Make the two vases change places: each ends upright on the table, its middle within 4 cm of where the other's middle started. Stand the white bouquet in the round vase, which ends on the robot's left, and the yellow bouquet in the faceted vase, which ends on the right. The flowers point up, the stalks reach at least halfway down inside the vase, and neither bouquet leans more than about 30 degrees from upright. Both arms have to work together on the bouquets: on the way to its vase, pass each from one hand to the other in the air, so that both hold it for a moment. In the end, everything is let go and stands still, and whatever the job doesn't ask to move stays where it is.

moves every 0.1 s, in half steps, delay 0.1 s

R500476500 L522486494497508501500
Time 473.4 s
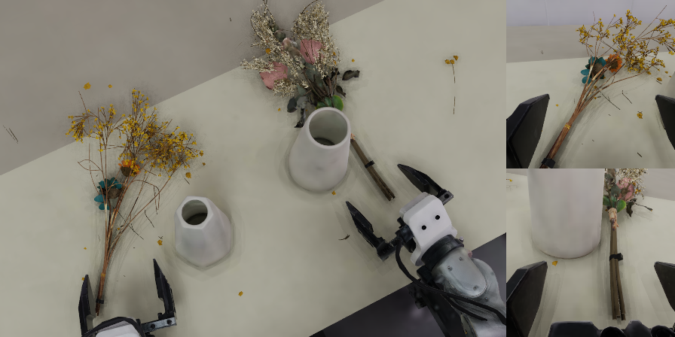C572 R539700312446527579580489559081e579682233 L460698282477506597597498523082e491687197

R497450501500498500500 L543474487493514501500
R494444503499490506500 L564460487490520501500
R491452509499482511500 L574454494490522501500
R488462509498478512500 L574454497490520501500
R488468509498478512500 L569462503488516501500
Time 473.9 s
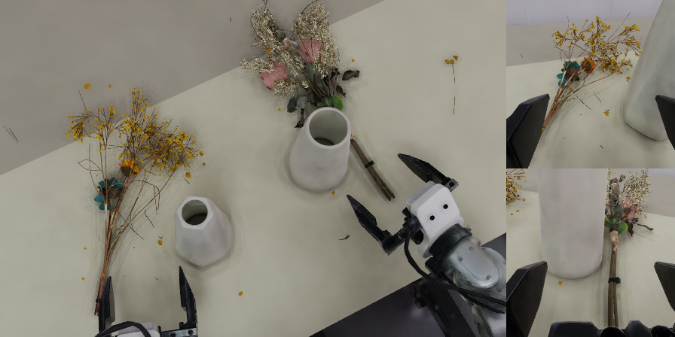C572 R537691314437525574575492566081e581681236 L472690280489512599599499511082e492686194

R491478509497482510500 L558470506491510500500
R493482508498486508500 L550478509491508500500
R494486506498488508500 L540482506493506501500
R497488505499490506500 L534484505495506502500
R499490506499492506500 L526488503496504500500
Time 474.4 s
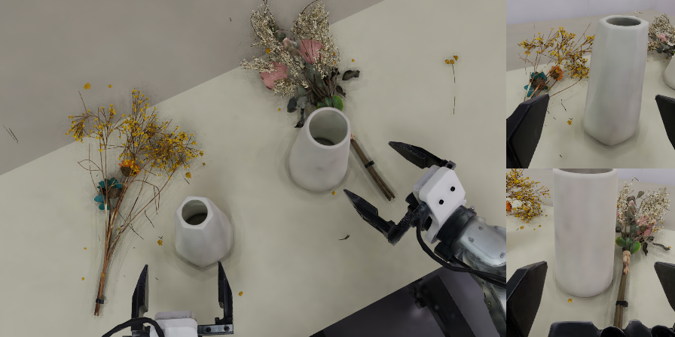C572 R535688314428522565567497575081e583680240 L482685281495517598600500505082e492686195

R496484507499492506500 L514494503
R495482509501490507500 L506498501
R495482509501488507500
R495484509499486506500
R494480511500486509500
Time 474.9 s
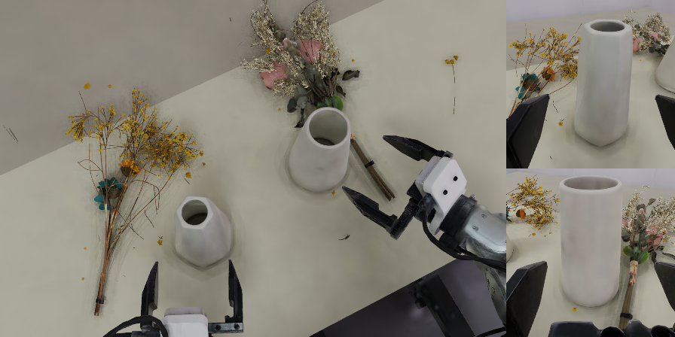C572 R533685315421519559560500580081e583679244 L484684281497519598600499504082e492686196

R498486508499492506500
R502490505
R503492504
R503492504
R503492504
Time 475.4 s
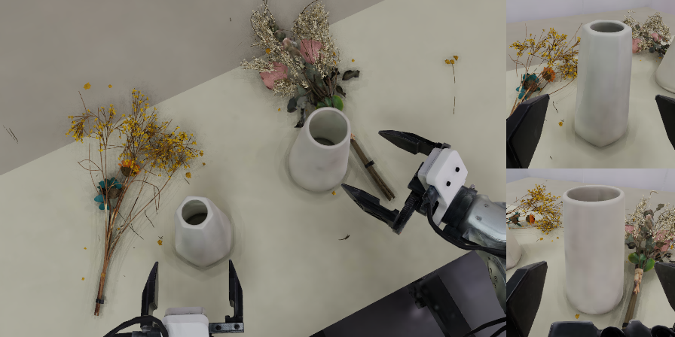C572 R533684316419518556557502582081e583679246 L484684281496518598600500504082e492686196

R503494504
R503494504
R503494504
R503494504
R503494504
R503494504
R503494504
R501496503
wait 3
R483500507 L504500518
R464504512 L505500537
